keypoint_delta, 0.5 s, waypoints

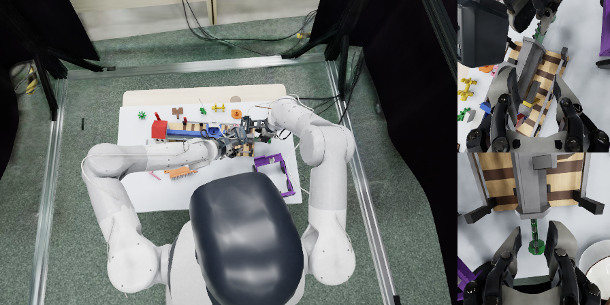R 137 1169 488, -29 96 2, 14 2 99, 31. L 46 1125 442, 66 62 42, 33 27 -90, 44. Camera 1235, 0 94 34, 100 0 0

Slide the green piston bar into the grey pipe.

R517489497483494504500498509 L498501501497500504499503496
